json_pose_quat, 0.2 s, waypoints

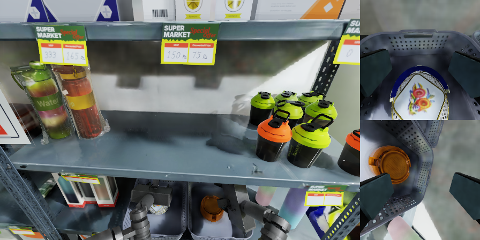R 512 -169 158, 73 29 -62, 58 21 79, 82. L 601 100 98, 81 -10 -58, -13 -99 -1, 81. Base. Camera 62 2 772, 87 0 -50, 0 -100 0
{"right": {"position": [0.512, -0.169, 0.158], "rotation": [0.244, 0.512, 0.739, 0.364], "gripper": 0.082}, "left": {"position": [0.601, 0.100, 0.098], "rotation": [0.026, 0.886, -0.061, 0.458], "gripper": 0.081}, "base": [0.000, 0.000, 0.000]}

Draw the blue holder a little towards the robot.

{"right": {"position": [0.513, -0.169, 0.158]}, "left": {"rotation": [0.026, 0.886, -0.061, 0.459]}, "base": [0.001, 0.000, 0.000]}
